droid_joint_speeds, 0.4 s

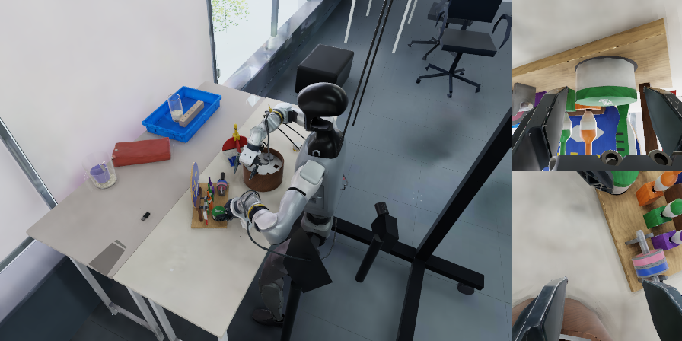R joints -79 -37 58 -23 45 71 29, 258 41 103, 17 49 -86, 97 5 22, 55. L joints -26 82 -49 -31 85 -14 -40, 276 189 33, 69 -6 -72, 10 99 1, 57. Camera -102 813 966, 26 -66 -70, -93 -38 1

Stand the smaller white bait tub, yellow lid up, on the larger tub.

[0.82, -0.58, -0.91, -0.61, 0.52, -0.19, -0.16, 0.32, 0.11, 0.37, 0.10, -0.33, -0.18, 0.14, -0.02, 0.31]
